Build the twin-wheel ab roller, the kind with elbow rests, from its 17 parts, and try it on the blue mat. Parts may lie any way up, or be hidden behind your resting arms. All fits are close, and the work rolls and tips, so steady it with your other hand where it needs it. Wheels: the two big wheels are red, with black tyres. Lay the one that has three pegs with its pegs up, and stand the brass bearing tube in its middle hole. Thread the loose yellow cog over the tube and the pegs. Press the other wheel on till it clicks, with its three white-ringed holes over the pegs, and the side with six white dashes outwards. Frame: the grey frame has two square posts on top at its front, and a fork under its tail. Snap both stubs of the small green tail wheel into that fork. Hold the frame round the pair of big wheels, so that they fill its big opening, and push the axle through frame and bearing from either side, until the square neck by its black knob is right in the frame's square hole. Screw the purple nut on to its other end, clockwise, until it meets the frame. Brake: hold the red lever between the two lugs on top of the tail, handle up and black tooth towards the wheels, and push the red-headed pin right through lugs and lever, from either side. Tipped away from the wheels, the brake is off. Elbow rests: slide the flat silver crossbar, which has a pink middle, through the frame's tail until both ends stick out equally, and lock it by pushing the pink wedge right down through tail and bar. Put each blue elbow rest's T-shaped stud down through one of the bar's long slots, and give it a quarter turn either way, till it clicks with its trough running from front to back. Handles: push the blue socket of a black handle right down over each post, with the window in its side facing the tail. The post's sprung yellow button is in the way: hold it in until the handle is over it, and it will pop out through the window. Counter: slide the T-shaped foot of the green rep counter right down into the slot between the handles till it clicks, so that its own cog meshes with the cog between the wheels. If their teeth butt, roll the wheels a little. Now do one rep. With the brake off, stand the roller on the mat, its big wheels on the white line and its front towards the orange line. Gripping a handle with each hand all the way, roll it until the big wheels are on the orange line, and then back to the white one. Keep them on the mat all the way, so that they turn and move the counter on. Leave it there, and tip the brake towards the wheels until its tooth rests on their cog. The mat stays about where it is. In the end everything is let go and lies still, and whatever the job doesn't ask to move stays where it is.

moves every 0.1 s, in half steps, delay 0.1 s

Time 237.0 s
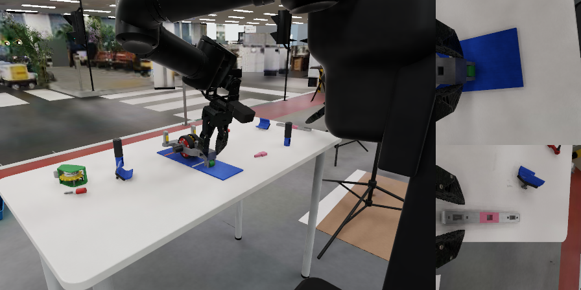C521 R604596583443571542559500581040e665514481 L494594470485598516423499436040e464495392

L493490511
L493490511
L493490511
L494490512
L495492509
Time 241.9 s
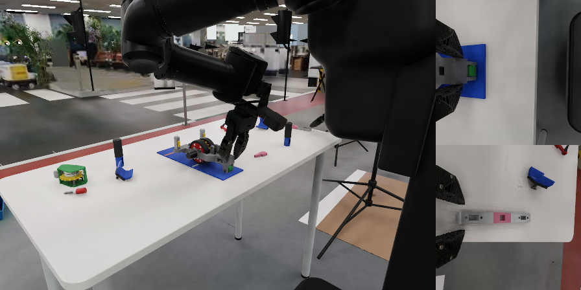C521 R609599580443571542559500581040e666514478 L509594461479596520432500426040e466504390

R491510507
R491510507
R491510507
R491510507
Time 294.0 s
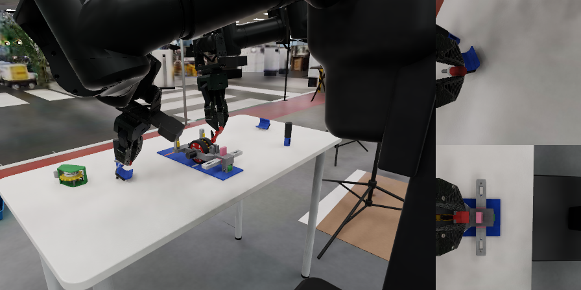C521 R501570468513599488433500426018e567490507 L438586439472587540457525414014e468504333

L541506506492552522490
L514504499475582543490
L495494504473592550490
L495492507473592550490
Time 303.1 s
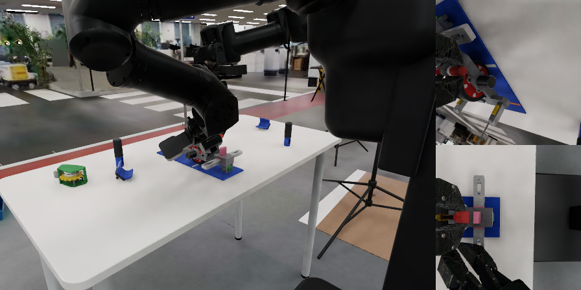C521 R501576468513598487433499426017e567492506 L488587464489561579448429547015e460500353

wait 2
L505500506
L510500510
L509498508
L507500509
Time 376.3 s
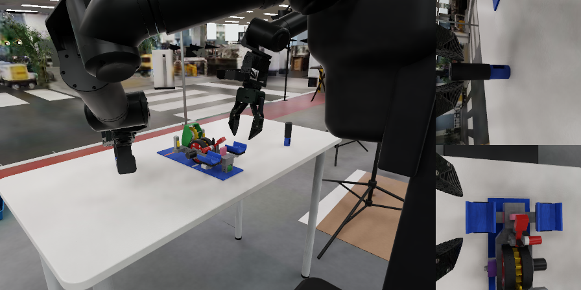C521 R520584482482596480427501568063e595477520 L416585477465550579409500459029e461503357

L500500500500500500474
L500500500500500500474
L500500500500500500474
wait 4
R488498517491500507477 L500470500
R476496534484500515477 L503440500499504498490
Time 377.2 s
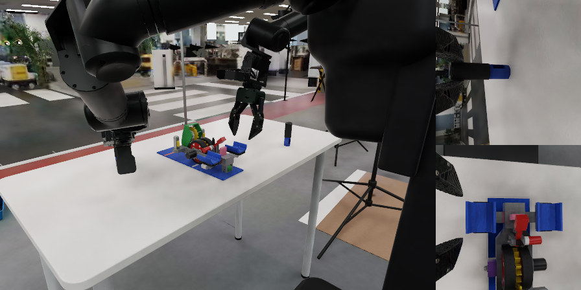C521 R519583482481596478426501568061e596477520 L416584477465550579409500459027e461503357

R477500551482504517482 L498418504
R478500546482502517493 L502414509502506499490
R477500549482502517500 L512418511501508494490
R477500549482502517500 L513414513501510494490
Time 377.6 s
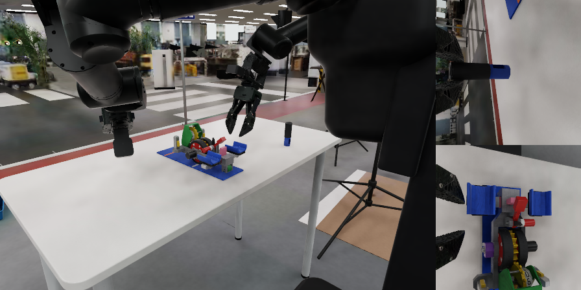C521 R513582489469589466426500567041e604480521 L418572477469552579407502463027e459496352

R486502534490504510500 L505442509502506499490
R485502532490502510500 L510446510502506499490
R473494534484500515500 L526444510498508497490
R473498552482504517500 L528420516502510499490
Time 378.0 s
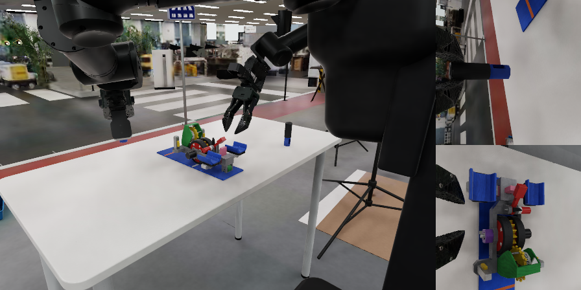C521 R510582495461581457426500567041e608483521 L421561478475554580406505468027e459491350

R483500534490502510500 L516444513503506500490
R482502529490502510500 L527462514500506500490
R471496531484500515500e489542493 L549466520499508498490
R469502545482502517500e480554488 L559452529502510499490
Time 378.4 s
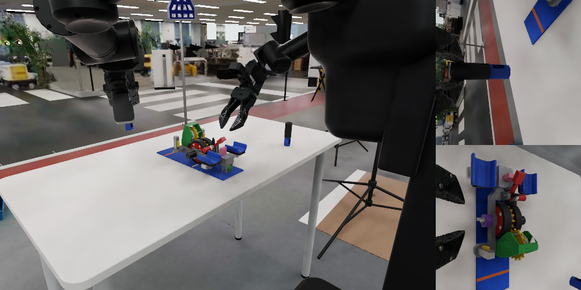C521 R505581502454573449426500568041e608489520 L427552481480555581404506472027e458487349

R480504526489502512500 L536468520502506499490
R475506520489500512500 L539478520500506500490
R463502521484498515500 L554484523500508500490
R458508531482502517500 L572478532502510499490e498510514
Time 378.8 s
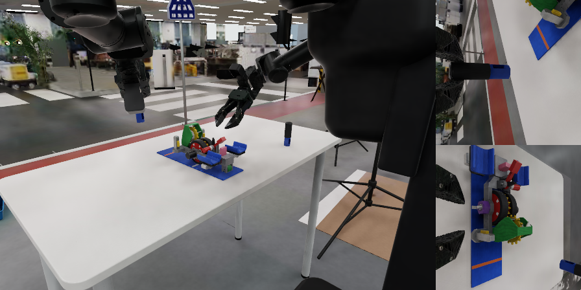C521 R501581508447562442426500567041e604497518 L436547485484555582403507477027e458485350

R474508518490502510500 L543486519e499510508
R473516498492502509500 L546492519500506500490
R460514486486500514500 L556498522501508502490
R455522479483500514500 L575496530501510502490
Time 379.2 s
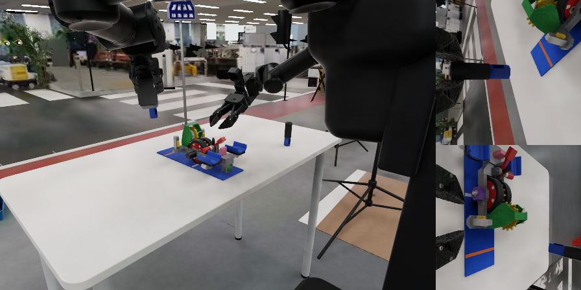C521 R495582511441551437427499568041e596506514 L446545489488555583402507481027e457486353

R470518485491500507500 L545498518
R487508493 L549500517500506500490
R496498501 L556500522501506502490
R497496502 L576500529501510502490
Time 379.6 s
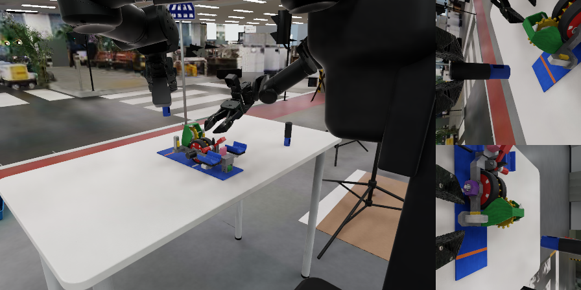C521 R490585508439545434427500568041e587514508 L457544493491554583401506485027e457487357

R497498502 L548500518
R497498500 L547500517500504500490
R498498497 L556502522501504502490
L576500529502508503490
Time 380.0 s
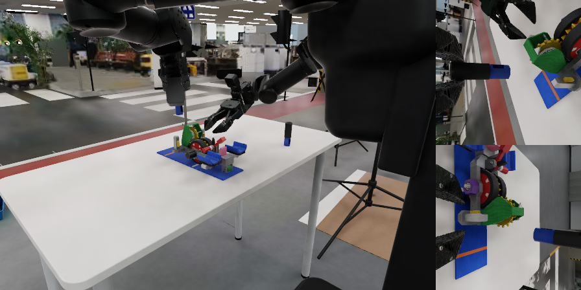C521 R490585508439545434427500568041e587514507 L467544498493554584401505489027e457488361

L548502515501506502490
L547512517501506502490e505524522
L549520520501504504490e507530528
L560524521501504502490
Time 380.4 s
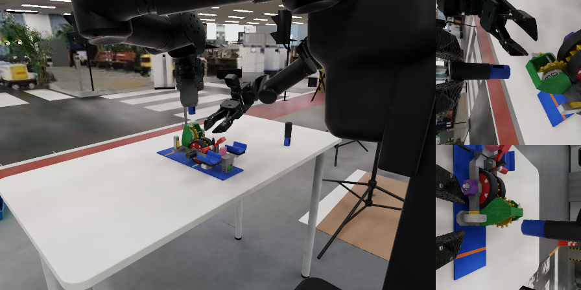C521 R490585508439545434427500568041e587514507 L478545502495553585400503493027e457491366

L540514514
L519522505501504502490
L507528502
L504534499
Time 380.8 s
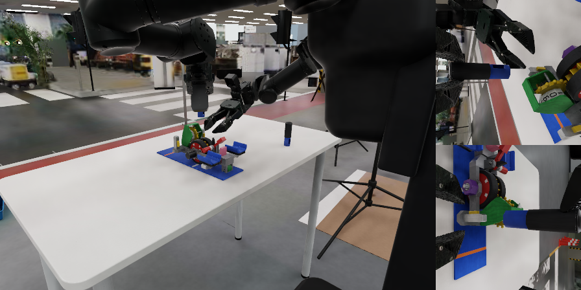C521 R490585508439545434427500568041e587514507 L484549505497552586400502495027e458495370

L503528500
L502522499500500503490
L503518500
L503516500
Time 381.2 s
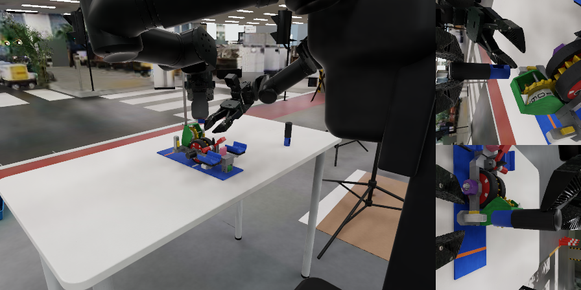C521 R490585508439545434427500568041e587514507 L485554505496552586400501495027e459497371

L501516502
L500518500
L503512500
L502506499
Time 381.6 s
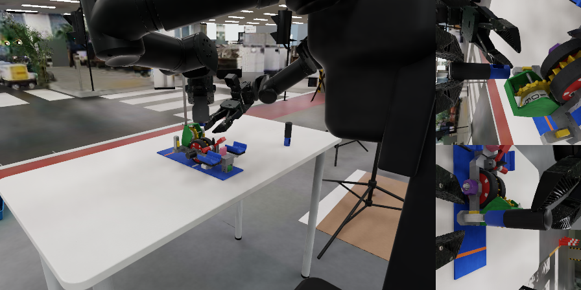C521 R490585508439545434427500568041e587514507 L485557505496552586400501495027e460499371

hold
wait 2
R491506492
R483512485498500501500
R483512478
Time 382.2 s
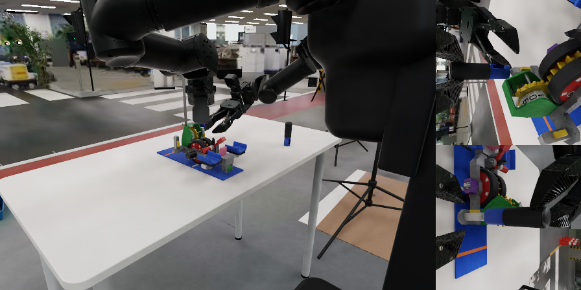C521 R489585508439545435427500568041e586514507 L485557505496552585400501495027e460499371

R485512478
R488510484
R489508483
R489508483
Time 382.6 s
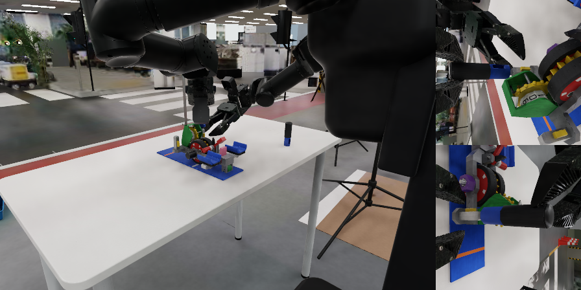C521 R486587506439544435427500568041e583516504 L485557505496552585400501495027e460499371

R490508485e486510486
R491510482
R492506486
R495504491498498501460
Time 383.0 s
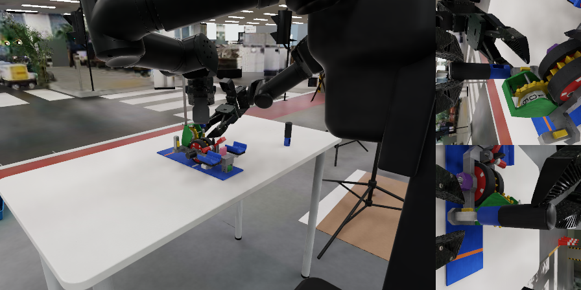C521 R485588503439544434427500568041e582517503 L485557505496552585400501495027e460499371

R498502494498498501460
R498502494500500500469
R498502494500500500487
R499502496499500498487
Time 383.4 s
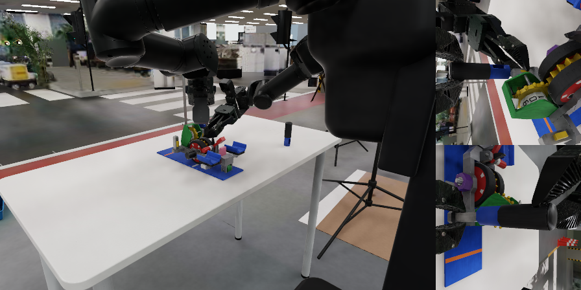C521 R484588503439544434426499568014e581518502 L485557505496552585400501495027e460499371

R499502496500500500487
hold
hold
hold
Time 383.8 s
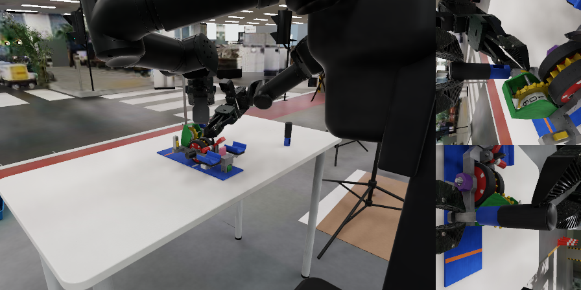C521 R484588503439544434427499568014e581518502 L485557505496552585400501495027e460499371

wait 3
L498502497503502500490
L495504497506502501490
L495510494
L499510496
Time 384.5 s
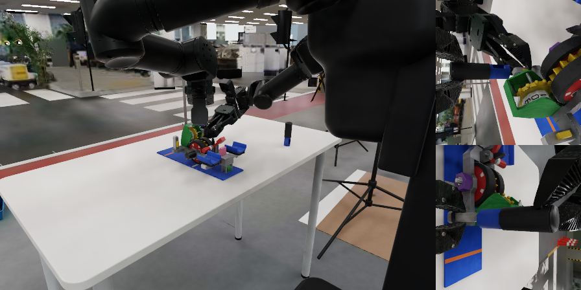C521 R484588503439544434427499568014e581518502 L485557505497549587400500496027e460500370

L499512498
L497516500
L499520498
L502518499
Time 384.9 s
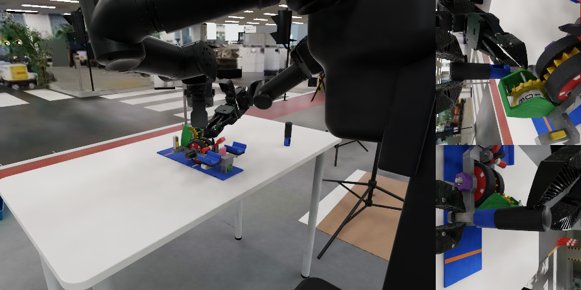C521 R484588503439544434427499568014e581518502 L484559504497549587400500496027e460500370

L500512497
L500510497
L499506498
L499506498
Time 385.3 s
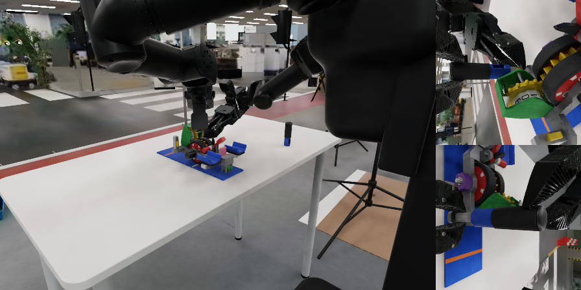C521 R484588503439544434427500568014e581517502 L484560504497549587400500496027e460501370

L500506497
L500506497
L500504500
L500504500
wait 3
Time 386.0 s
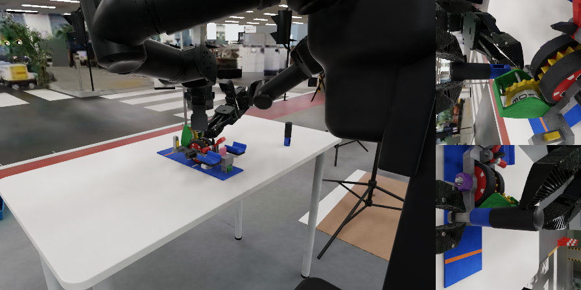C521 R484588503439544434427499568014e581517502 L484561504497550587400500496027e460501370

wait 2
L500502500
L500508500
L500512500
L502514499
L500514497
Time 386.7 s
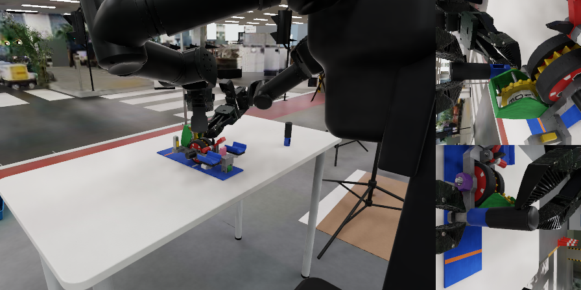C521 R484588503439544434426499568014e581517502 L484563504497550587400501496027e461502370

L500514497
L502510499
L500506500
hold
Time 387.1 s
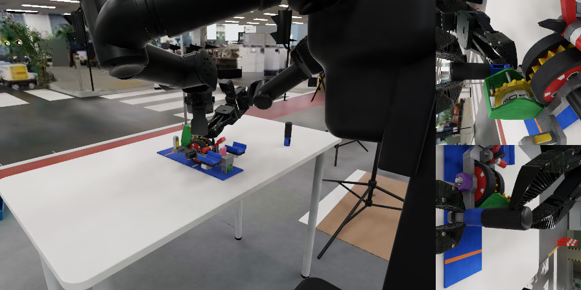C521 R484588503439544434426499568014e581517502 L484564504497550587400501496027e461503370

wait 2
R500500500500500500525
R500500500500500500525
R500500503500500500522
R501498504500500500510
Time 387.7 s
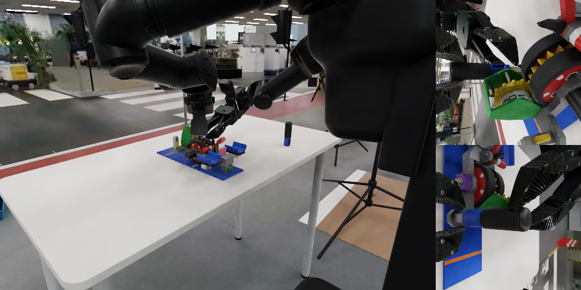C521 R484589502439544434426500567032e581518502 L484565504497550587400501496027e461503370

R498498504
R498498504
R499498506
hold
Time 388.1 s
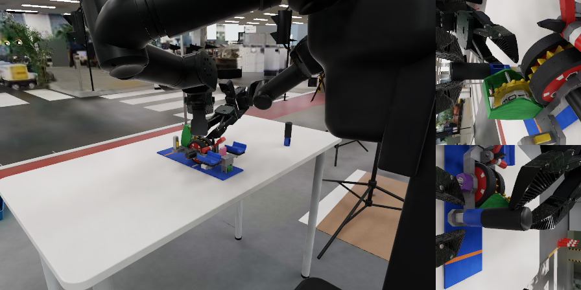C521 R484589503439544434426500567038e580518502 L484565504497550587400501496027e461503370

hold
hold
R499506498
R498512497
R496516495
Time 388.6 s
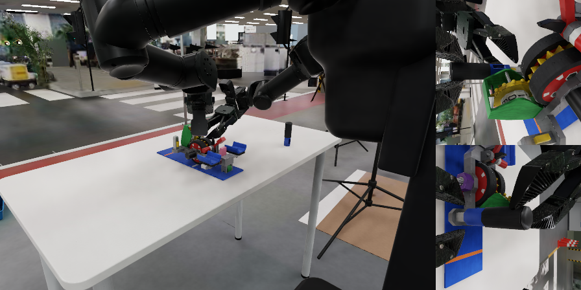C521 R484589503439544434426500567038e579518500 L484565504497550587400501496027e461503370

R496516495
R496516495498500501500e471514467
R498512497e484508480
R503516498500496497462
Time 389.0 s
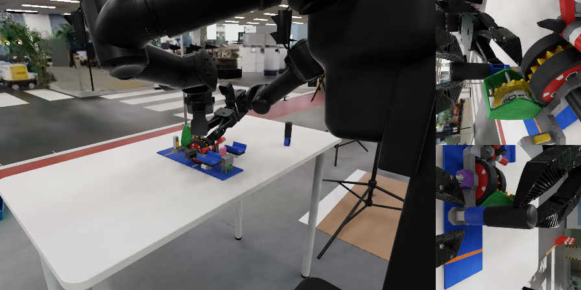C521 R483591502438543434427499568038e574521494 L484565504497550587400501496027e461503370

R500506500499496498462
R500502503497496500472
R500502500498496501473
R500502500498496501473
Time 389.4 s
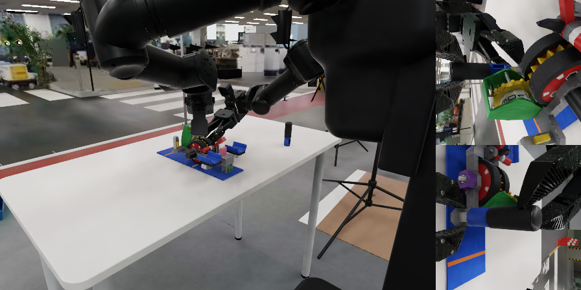C521 R484592502439544434427500568028e573522493 L484565504497550587400501496027e461503370

R500502500498496501473
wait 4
R502500499500500500490 L502500499504498502490
R502500499 L500502497506498501490
R500500500 L500506497
R500500500 L500508497
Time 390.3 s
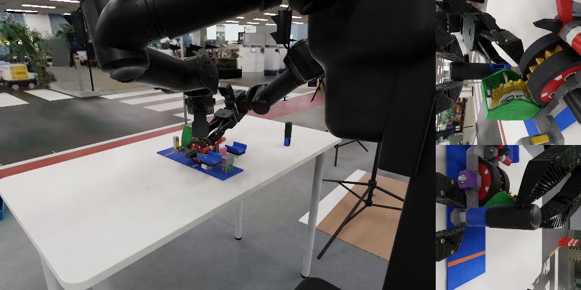C521 R484592502439544434427500568028e573522493 L484565504496548588400500495027e461504370

L502510499
L500512500
L500514500
L502512499
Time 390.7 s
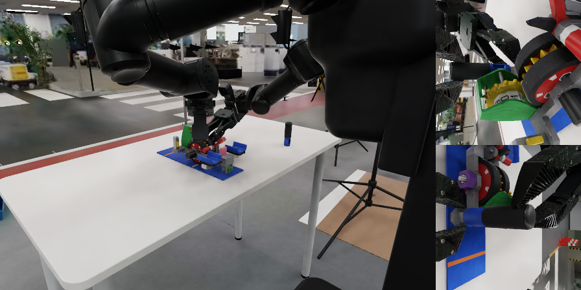C521 R484592502439544434427500568028e573522493 L484567504496548588400501495027e462505370

L502512499
L502512499
L500512500
L500512500
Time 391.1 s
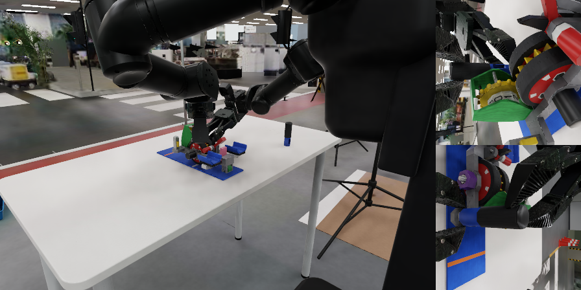C521 R484592502439544434426500568028e573522493 L484569504496548588400501495027e462506370

L502512499
L502512499
L502508499
L502504499
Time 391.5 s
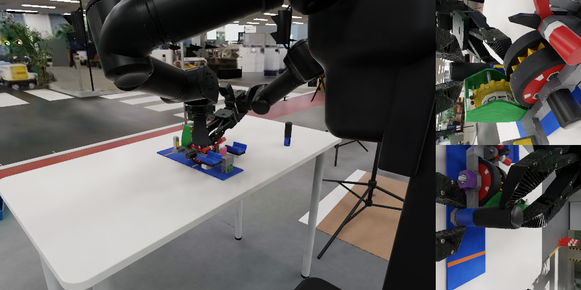C521 R484592502439544434427500568028e573522493 L484571504496547588400500495027e462507370

L502504499
L502504499
L502504499
L502504499
L502504499
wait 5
R500500500500500500514 L500502500500500500514
R500500500500500500511 L500500500500500500511
R500500500500500500509 L500500500500500500509
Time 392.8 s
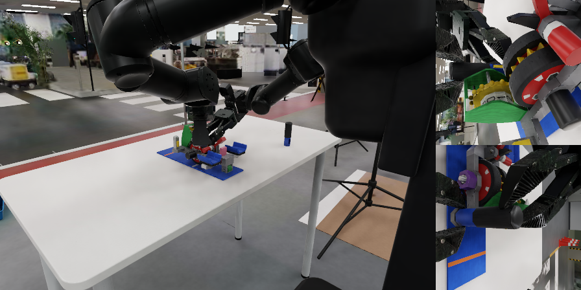C521 R484592501439544434426500568031e573522493 L485572503496548588400500495030e462507370

L497490505
L498474478
L500462452
L500472464
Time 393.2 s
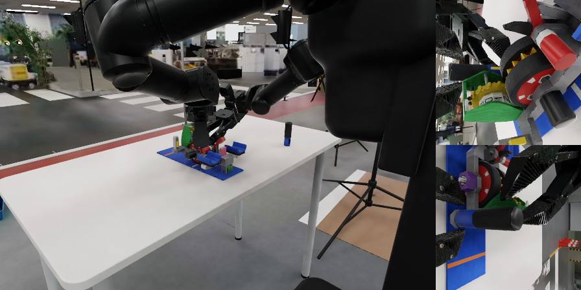C521 R484592501440544434426500567037e574521494 L485570500496548588400501495036e462507368

R519488521502502499500 L501488489
R538474539503502498500
R552468556505504496500e609442602
R546472538e574460564
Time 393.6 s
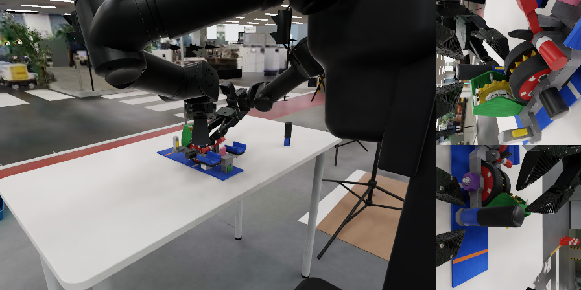C521 R487590505439545435427500568037e580518501 L485568497496547588400501495036e461505364

R545476531505504493500
R550476521507506492500
R569470535508506491500
R547482524505504493500
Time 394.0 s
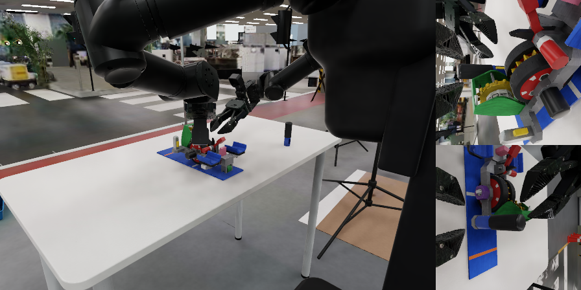C521 R497586511439551439429501571037e596508513 L485567497496547588400500495036e461505364

R544482516505504493500
R556482516508506491500
R571478528510508490500
R546482519505504493500
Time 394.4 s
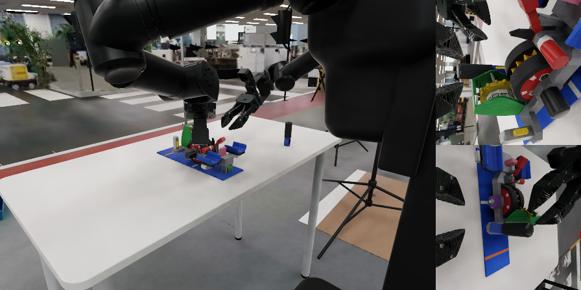C521 R508583515440557444432502574037e609500517 L485567497496547588400500495036e461505364

R545484515505504493500e552480502
R558484515507504492500e567474500
R570476524507508492500
R544484516506506495500
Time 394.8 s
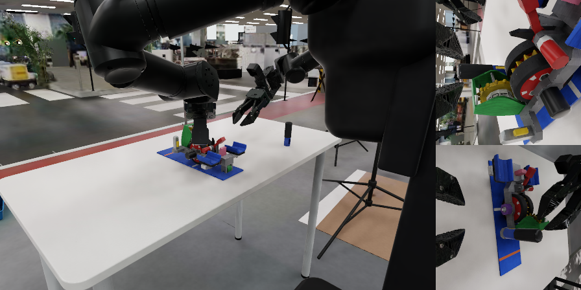C521 R519580519442563448435502576037e621494518 L485567497496547588400500495036e461505364

R544484514506506495500
R558484512507506492500
R573480521508508488500
R544484514505504493500
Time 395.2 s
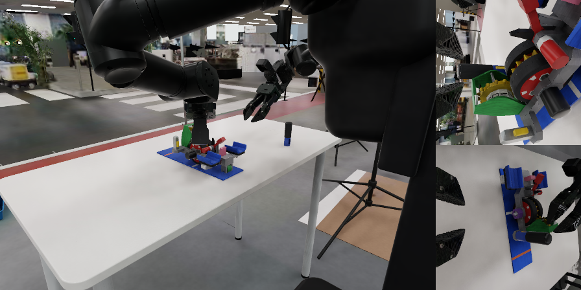C521 R530578522444569454438502579037e631489517 L485567497496547588400500495036e461505364

R543484512505504496500
R558486512507506492500
R575482520510508490500
R544484511506504495500
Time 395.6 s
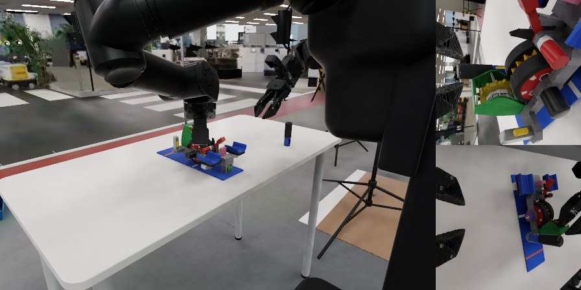C521 R541575524446574459441502581037e641484514 L485567497496547588400500495036e461505364

R544486511505504493500
R558488512505506491500
R570482521508508491500
R544486514506506495500
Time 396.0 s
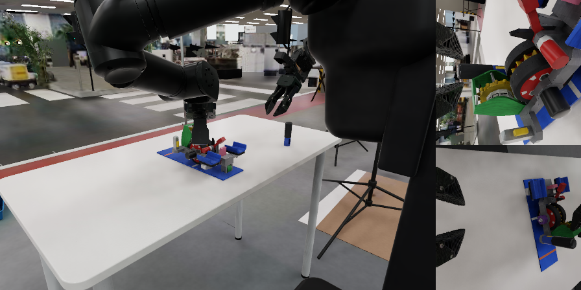C521 R552573527450579464445502583037e649481510 L485567497496547588400500495036e461505364

R543488512506506495500
R553490512508506494500
R558490515507506492500
R547490511505504493500
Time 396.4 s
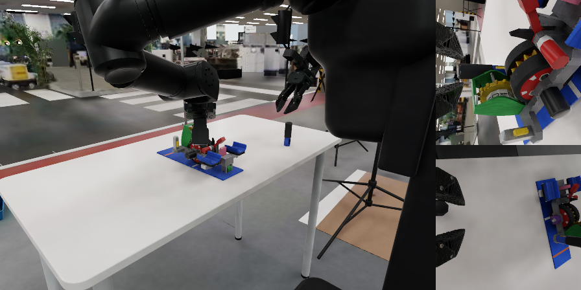C521 R563572529452583470448501585037e657479505 L485567497496547588400500495036e461505364

R522492508
R517504505503504498500
R517512502505504496500
R520514499
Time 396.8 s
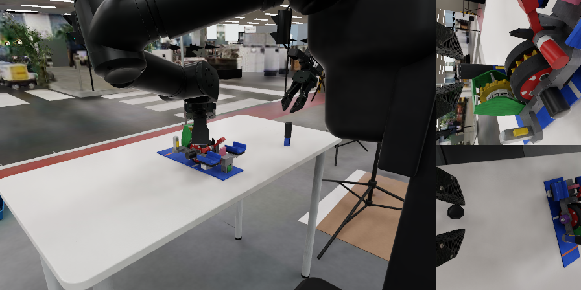C521 R568572531454585474450500587037e660478502 L485567497496547588400500495036e461505364

R517514496502502496500
R517512499
R514510499502502496500
R514510499
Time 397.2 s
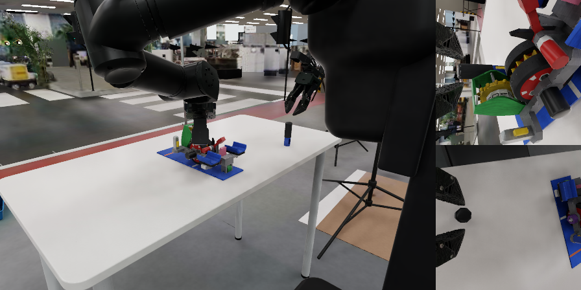C521 R571574531456586476451499587037e661478501 L485567497496547588400500495036e461505364

R513510497
R512508498502502499500
R508506501
R503502498
